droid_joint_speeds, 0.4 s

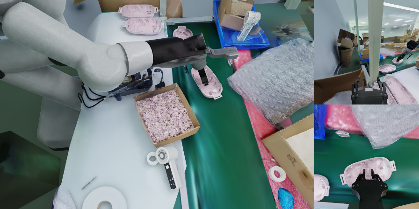R joints 67 23 -82 -47 105 46 -31, 615 -194 -5, 37 2 -93, 7 -100 0, 23. L joints 36 11 -31 -123 -18 15 -38, 366 320 166, 93 -28 -24, -29 -96 0, 69. Camera 366 -714 790, 3 46 -89, 100 -7 -1

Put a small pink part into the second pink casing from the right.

[0.04, 0.07, 0.05, -0.13, 0.09, 0.06, -0.13, 0.65, 0.00, 0.00, 0.00, 0.00, 0.00, 0.00, 0.00, 0.00]
